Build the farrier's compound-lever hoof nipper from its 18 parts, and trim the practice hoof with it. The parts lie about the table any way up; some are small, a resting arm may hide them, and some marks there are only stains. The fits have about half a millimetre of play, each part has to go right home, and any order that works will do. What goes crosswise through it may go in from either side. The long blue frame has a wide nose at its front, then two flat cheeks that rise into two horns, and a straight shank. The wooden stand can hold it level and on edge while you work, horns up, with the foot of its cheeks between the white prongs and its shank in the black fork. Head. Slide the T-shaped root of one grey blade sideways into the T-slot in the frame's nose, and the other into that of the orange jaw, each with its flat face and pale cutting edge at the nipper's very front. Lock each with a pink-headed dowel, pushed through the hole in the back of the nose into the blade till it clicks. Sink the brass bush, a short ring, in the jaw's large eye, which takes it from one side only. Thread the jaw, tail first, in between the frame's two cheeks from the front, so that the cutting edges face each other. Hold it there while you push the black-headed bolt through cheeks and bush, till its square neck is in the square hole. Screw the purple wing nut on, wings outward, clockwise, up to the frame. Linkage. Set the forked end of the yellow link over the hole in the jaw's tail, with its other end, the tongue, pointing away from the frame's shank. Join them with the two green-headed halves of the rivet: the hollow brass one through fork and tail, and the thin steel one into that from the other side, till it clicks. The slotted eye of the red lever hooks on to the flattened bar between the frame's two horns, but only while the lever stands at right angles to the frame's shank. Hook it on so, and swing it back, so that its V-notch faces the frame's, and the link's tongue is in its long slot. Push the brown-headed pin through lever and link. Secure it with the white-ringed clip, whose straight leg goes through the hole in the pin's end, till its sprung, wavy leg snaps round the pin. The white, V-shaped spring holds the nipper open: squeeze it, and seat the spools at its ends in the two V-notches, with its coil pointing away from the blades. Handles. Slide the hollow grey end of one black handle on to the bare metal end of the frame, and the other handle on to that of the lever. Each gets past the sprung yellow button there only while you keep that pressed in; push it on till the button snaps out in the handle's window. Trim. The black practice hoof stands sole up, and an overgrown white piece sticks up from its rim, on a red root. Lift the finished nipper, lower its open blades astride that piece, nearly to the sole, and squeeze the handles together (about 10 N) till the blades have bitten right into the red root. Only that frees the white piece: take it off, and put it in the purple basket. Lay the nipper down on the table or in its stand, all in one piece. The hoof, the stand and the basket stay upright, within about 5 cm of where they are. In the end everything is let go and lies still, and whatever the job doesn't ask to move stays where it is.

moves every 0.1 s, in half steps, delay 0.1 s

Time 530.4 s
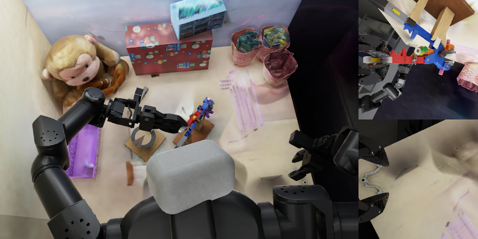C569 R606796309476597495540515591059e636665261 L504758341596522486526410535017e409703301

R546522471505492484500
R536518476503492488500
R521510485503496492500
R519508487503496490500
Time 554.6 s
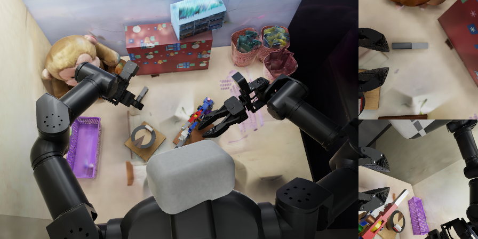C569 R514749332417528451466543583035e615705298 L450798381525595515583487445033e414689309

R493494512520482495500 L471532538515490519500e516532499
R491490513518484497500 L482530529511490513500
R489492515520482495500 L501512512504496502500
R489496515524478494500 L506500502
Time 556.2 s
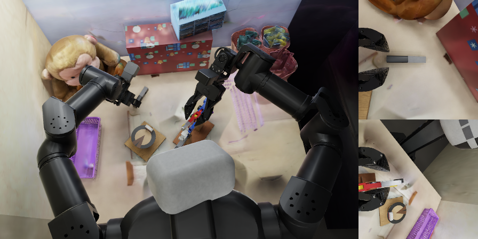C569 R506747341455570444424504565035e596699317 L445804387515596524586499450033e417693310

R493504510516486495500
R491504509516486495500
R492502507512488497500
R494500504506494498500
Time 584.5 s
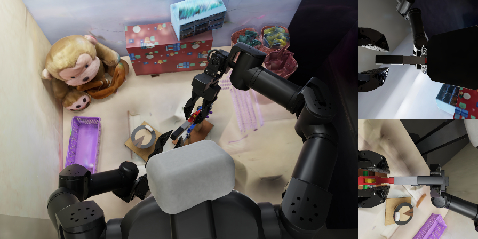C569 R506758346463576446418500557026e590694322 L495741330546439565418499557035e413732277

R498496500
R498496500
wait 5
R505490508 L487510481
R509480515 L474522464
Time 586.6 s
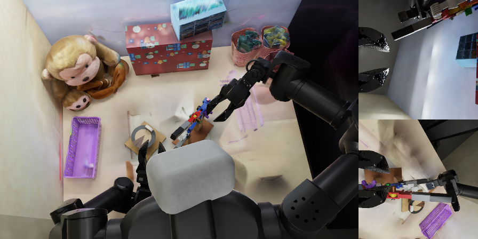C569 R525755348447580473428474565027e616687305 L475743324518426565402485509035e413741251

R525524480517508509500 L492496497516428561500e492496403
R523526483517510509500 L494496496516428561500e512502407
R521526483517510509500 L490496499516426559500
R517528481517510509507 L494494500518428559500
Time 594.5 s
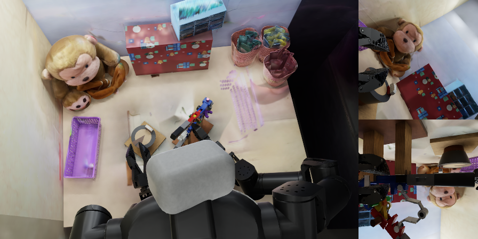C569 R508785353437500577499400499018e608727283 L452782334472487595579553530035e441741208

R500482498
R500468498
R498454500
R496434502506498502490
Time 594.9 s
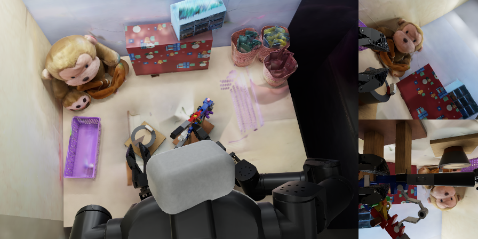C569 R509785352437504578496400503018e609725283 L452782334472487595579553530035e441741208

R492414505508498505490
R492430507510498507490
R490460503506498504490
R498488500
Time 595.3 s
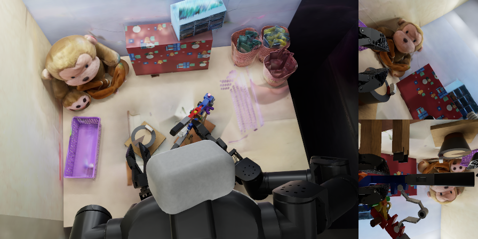C569 R508775353437502577497400500018e613722283 L452782334472487595579553530035e441741208

R498488500
R496486500
R496486498
R498490500
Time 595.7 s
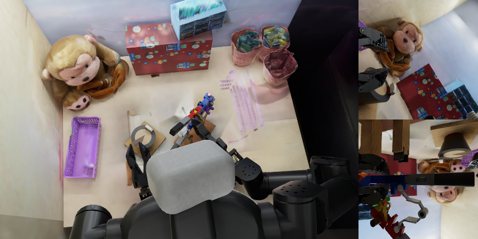C569 R508774353437502577497400500018e613721283 L452782334472487595579553530035e441741208

R500494500
hold
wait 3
R492466501498500504490
R484432501494502506490
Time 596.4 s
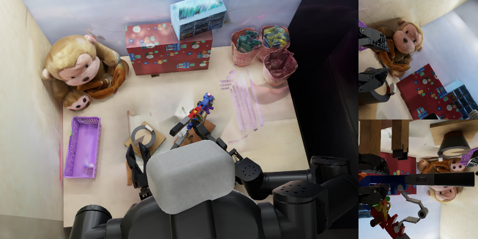C569 R508773353437501577498400500018e613721283 L452782334472487595579553530035e441741208

R472434502485502513490
R468454500479500519490
R470474498477500519490
R472476500479500519490
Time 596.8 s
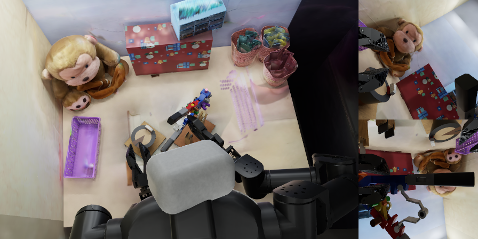C569 R503762353437505578507401512018e615719284 L452782334472487595579553530035e441741208

R470482500477500519490
R468484498475500518490
R468484496477500519490
R468486496477500521490
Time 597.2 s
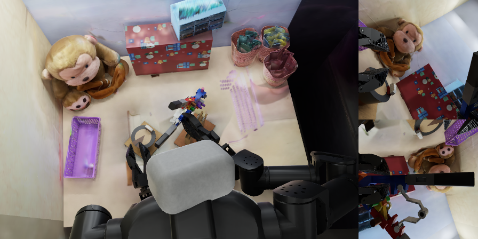C569 R498759353437510577520406528018e614719284 L452782334472487595579553530035e441741208

R468488496475500520490
R470488498477500519490
R468486498477500519490e489518489
R468488496477500521490e487520489
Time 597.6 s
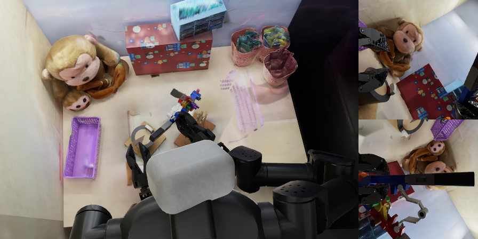C569 R492757353436514576532415542018e612721284 L452782334472487595579553530035e441741208

R468488496477500521490
R468490498477500521490
R468488496477500521490
R468490496475500520490
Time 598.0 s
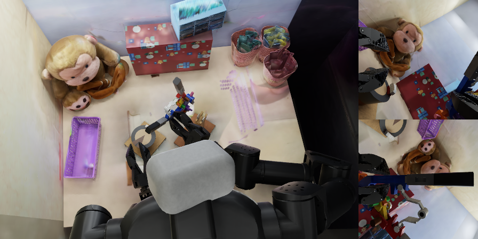C569 R487756353435518574543428555018e610724283 L452782334472487595579553530035e441741208

R468492496475500518490
R466488496477498521490
R466490496477498521490
R468494498477500521490e477526486
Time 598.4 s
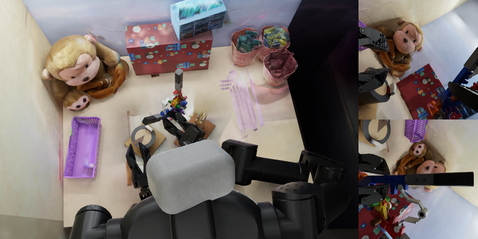C569 R481755353433522570551445566018e607727283 L452782334472487595579553530035e441741208

R468496498477500521490e475528486
R466494496475500520490
R466496498475500518490
R464494498477500521490
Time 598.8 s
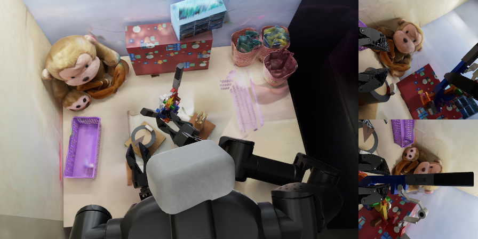C569 R476754353430525567558464573018e602732281 L452782334472487595579553530035e441741208

R464498498477500521490
R464498496475500520490
R460500495475500520490
R456500497477500521490
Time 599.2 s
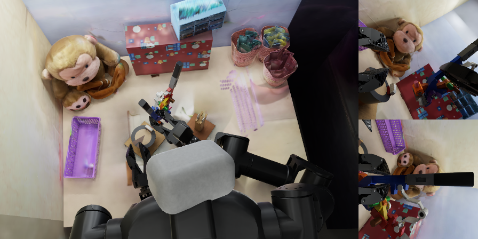C569 R469754353428527563562485577018e597735280 L452782334472487595579553530035e441741208

R470500496485500513490
R478506497493500508490e479516487
R480512497496500506490
R478516493496498506490
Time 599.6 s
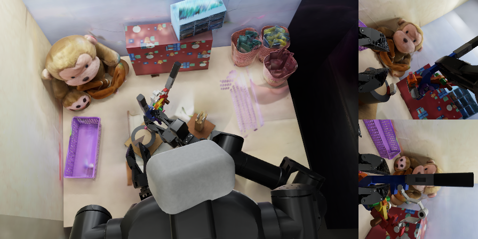C569 R464756353427527562563495577018e592739279 L452782334472487595579553530035e441741208

R480510495496498506490
R480510493496498504490
R483506491496496504490
R483504491498496504490
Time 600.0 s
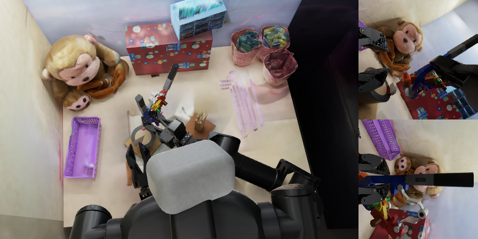C569 R462759353426528562564498577018e589740278 L452782334472487595579553530035e441741208

R484504493
R482504493498498506490
R484502493498498506490
R489500491
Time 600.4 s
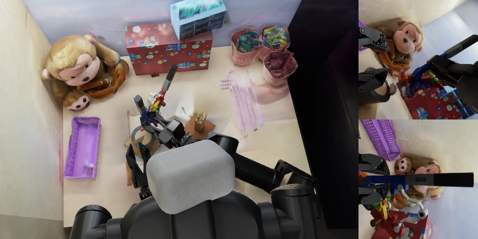C569 R461760353426527561564499577018e588741278 L452782334472487595579553530035e441741208

R491498491
R491496491
R491496491
R491496491
R494498494
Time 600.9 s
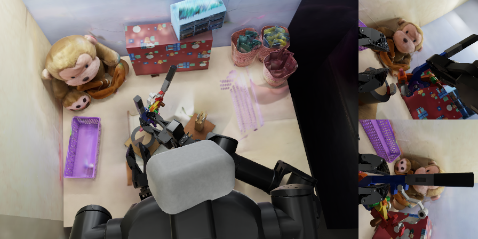C569 R460760353425527561563500577018e587741278 L452782334472487595579553530035e441741208

R498500496
hold
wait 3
R500504498498500498490
R500508496
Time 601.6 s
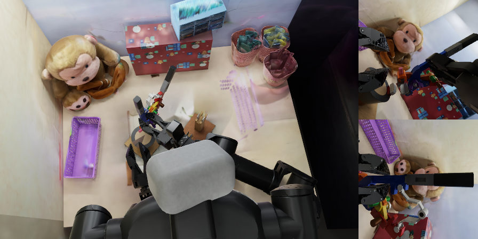C569 R460760352425527560563501578018e587741278 L452782334472487595579553530035e441741208

R498506498500500496490
R498506500
R500508500
R502508502
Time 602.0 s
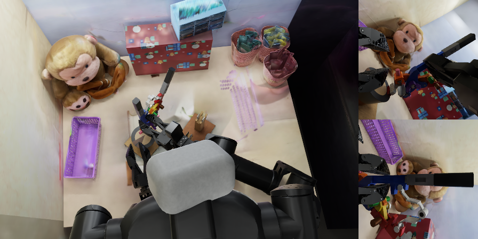C569 R459762351425528560563500578018e587741278 L452782334472487595579553530035e441741208

R500510500
R500512500
R500512500
R502514500
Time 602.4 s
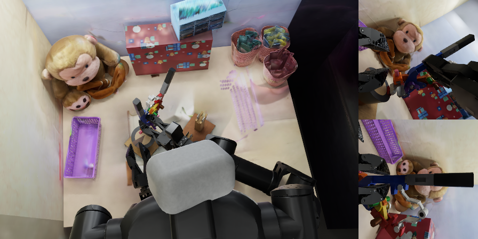C569 R459763351425527560563500578018e587741277 L452782334472487595579553530035e441741208

R502518500
R502522498
R502524498
R504524496
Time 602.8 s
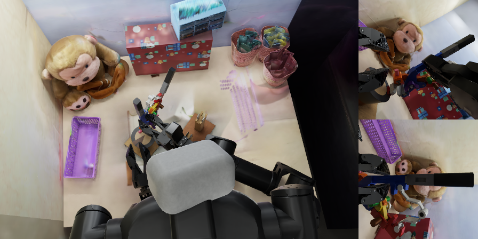C569 R459763352425526561563500578018e587741277 L452782334472487595579553530035e441741208

R500500500500500500490
hold
R500504500
R500504498
R502504496
R503502492
R503502490
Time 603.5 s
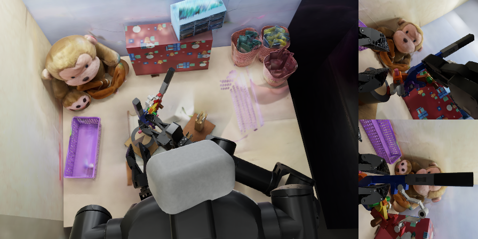C569 R459763352425525561563500578018e587742277 L452782334472487595579553530035e441741208

R503502490
R502500494
R502504498
R502508500
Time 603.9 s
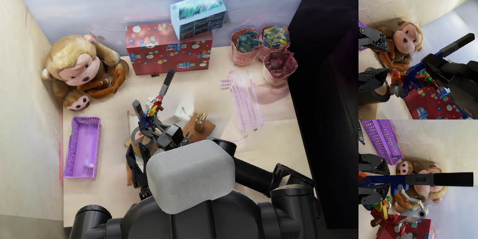C569 R459764350425526560562500578018e587742276 L452782334472487595579553530035e441741208

R502510500
R502512500
R502512500
R502512500
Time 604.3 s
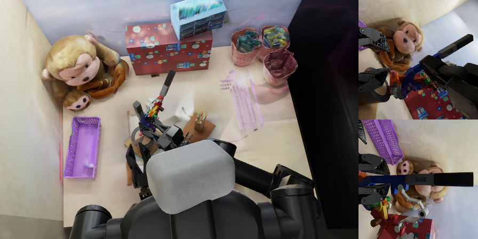C569 R459765350425526561563500578018e587742276 L452782334472487595579553530035e441741208

R500510500
R500508500
R500508500
R498510500
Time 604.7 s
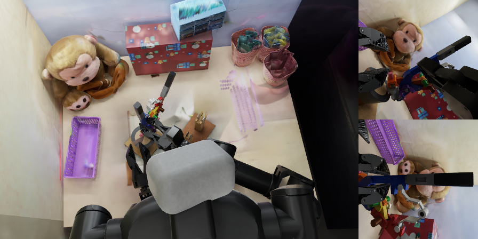C569 R459767350425526561563500578018e587742275 L452782334472487595579553530035e441741208

R498506500
hold
hold
hold
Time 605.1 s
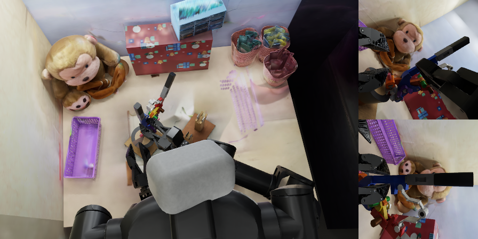C569 R459769350425526561563500578018e587742275 L452782334472487595579553530035e441741208

L496470502494502504500
R500498500 L490442503486502507500
L488448497490500505500
R500496500 L468462500484500507500e452474473
R500496500 L447470507471502510500e434470474
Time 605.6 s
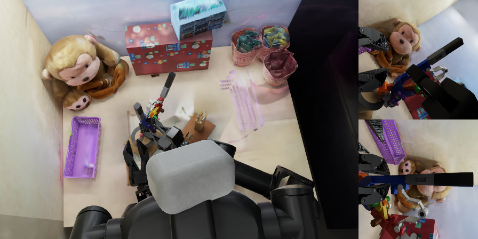C569 R459768350425526561563500578018e587742275 L449774335473495596577559525035e440737202

L466466506484504507500
L458480501488502503500
R502496502 L438498502478502505500
R500496502 L428490505480502507500
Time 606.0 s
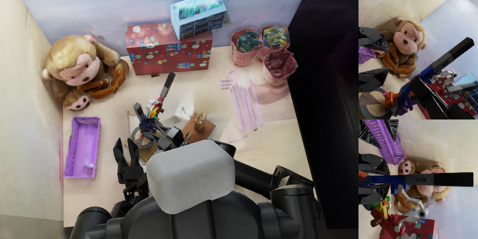C569 R459768350425526560563500578018e587742275 L441771336476509597575565513035e430732198

R502498502 L433474508478502501500
L433466508472504496500
L451460507482502497500
L463456510485504491500
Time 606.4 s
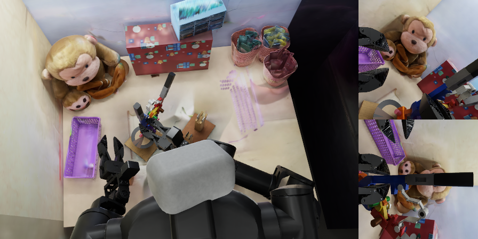C569 R459768350425526560563500578018e587742275 L428767337478526594575566499035e424728196

L473458512477508480500
L482440523486512475500
L500440526494512472500
L512450525498512472500
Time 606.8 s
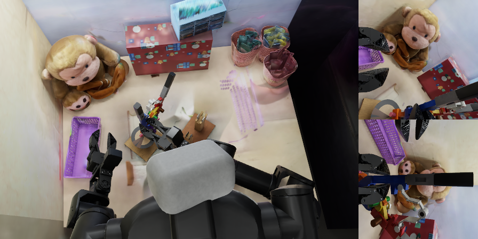C569 R459768350425526560563500578018e587742275 L426761340492542591584551484035e420728198

L521454523502514470500
L529460522504516470500e525522514
L531462520506516470500e525522514
L537464518508516470500
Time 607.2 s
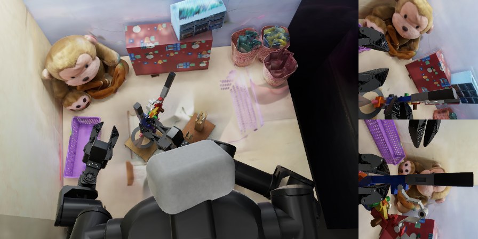C569 R459768350425526560563500578018e587742275 L433752344513541590591531473035e422732201

L537466516510516473500
L545462513510518475500
L548460507510518477500
L532470504509512485500
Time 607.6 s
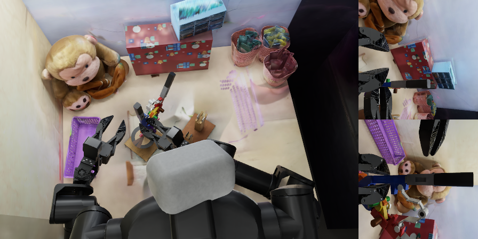C569 R459768350425526560563500578018e587742275 L444745346533531589591515461035e425735204

L526478502507510486500e490496501
L530478500507512484500e484496503
L526480500507512488500
L520486499505508490500
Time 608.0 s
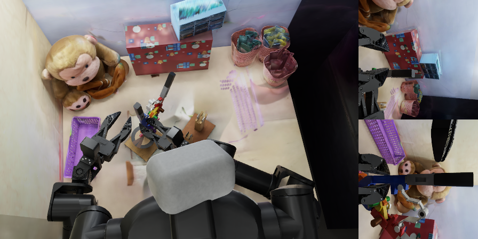C569 R459768350425526560563500578018e587742275 L451738347544521587588508454035e424735205

L518488499507510490500
L518490499507510490500e490498503
L512496501505508490500e486496503
L510498499505508492500
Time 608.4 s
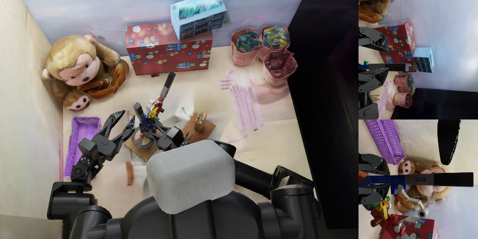C569 R459768350425526560563500578018e587742275 L455735347551514585585504448035e423735205

L508500499502508494500
L506500498502506496500
L508500501507510490500
L510504499511516487500
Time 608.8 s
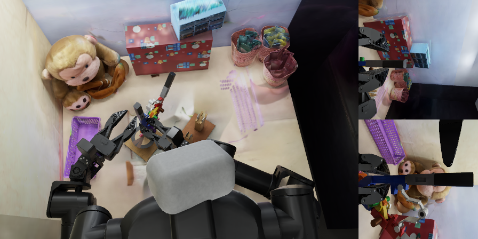C569 R459768350425526560563500578018e587742275 L457734346557508582582502443035e422735206

L506508500511514487500
L500508502505506492500
L500506502e490498503
Le488496501
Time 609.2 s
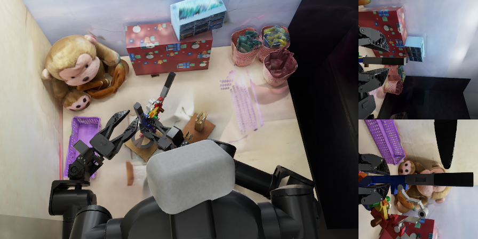C569 R459768350425526560563500578018e587742275 L458735346563500578578500437035e423737208

hold
L498504500
hold
hold
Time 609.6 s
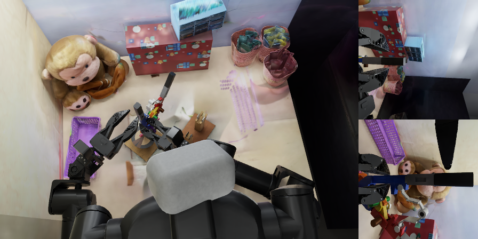C569 R459768350425526560563500578018e587742275 L458735346563500578578500437035e421736208

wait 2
L510498507500500502500
L517496513502500504500
L521490513
L517492513
